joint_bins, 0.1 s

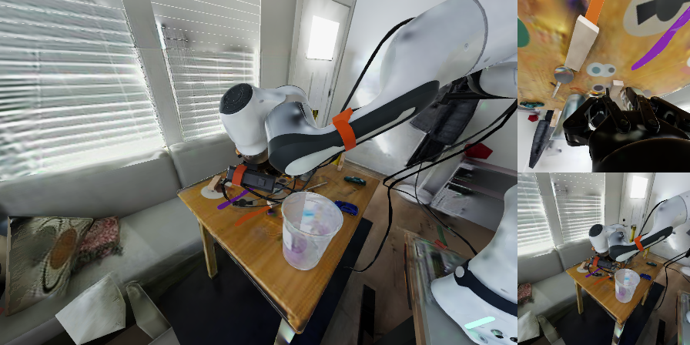R joints 5 21 17 -97 -43 104 117, 637 76 48, 10 -56 -82, 98 18 0, 42. Camera 392 505 371, 47 -70 -54, -83 -56 1

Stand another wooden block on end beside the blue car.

128 128 128 128 128 128 128 119
